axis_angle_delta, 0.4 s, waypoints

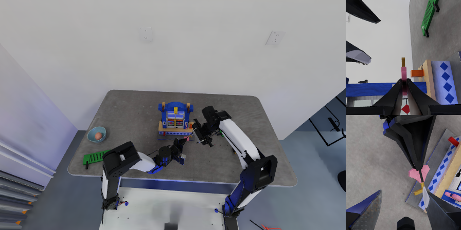R 316 -118 184, 6 40 -92, 82 50 27, 49. L 325 -61 140, 77 -63 -9, -11 1 -99, 6. Camera -105 -5 890, 64 3 -77, 5 -100 1

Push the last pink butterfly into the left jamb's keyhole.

right position: 0.5 -2.7 1.9; rotation: 0.80 0.18 -0.57 26.2; gripper: 5.0
left position: 2.2 3.6 -0.4; rotation: -0.78 0.41 0.47 28.1; gripper: 0.0
